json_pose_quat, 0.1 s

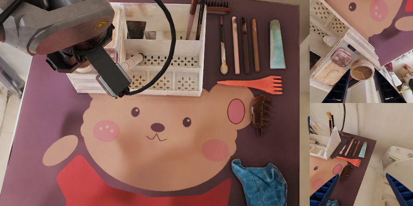R 339 -320 170, 78 20 -59, 27 -96 4, 101. L 464 134 126, 11 11 -99, -69 72 0, 48. Camera 159 -6 802, 30 0 -95, 0 -100 0
{"right": {"position": [0.339, -0.320, 0.170], "rotation": [0.045, -0.882, -0.129, -0.450], "gripper": 0.101}, "left": {"position": [0.464, 0.134, 0.126], "rotation": [0.070, -0.373, 0.925, 0.029], "gripper": 0.048}}

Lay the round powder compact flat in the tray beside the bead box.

{"left": {"position": [0.464, 0.132, 0.119], "rotation": [0.070, -0.371, 0.926, 0.029], "gripper": 0.042}}
